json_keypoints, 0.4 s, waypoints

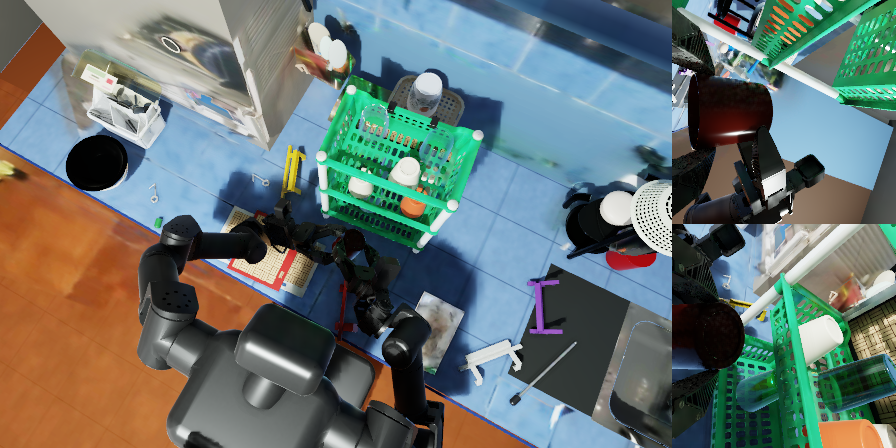R 397 9 246, 66 55 -51, 35 -83 -44, 68. L 381 13 214, 14 -92 36, -92 2 39, 73. Camera 124 -81 1435, 24 12 -96, 46 -89 0
{"right": {"points": [316.8, -57.0, 307.1, 381.0, 45.4, 265.5, 412.1, -27.7, 227.1]}, "left": {"points": [364.3, 123.3, 170.3, 337.9, 13.4, 231.9, 423.6, 11.9, 195.6]}}

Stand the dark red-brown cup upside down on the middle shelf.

{"right": {"points": [316.4, -57.5, 307.2, 387.7, 28.2, 256.8, 404.5, -11.4, 236.0]}, "left": {"points": [363.9, 122.7, 170.4, 331.0, 13.0, 234.9, 429.7, 11.2, 193.0]}}
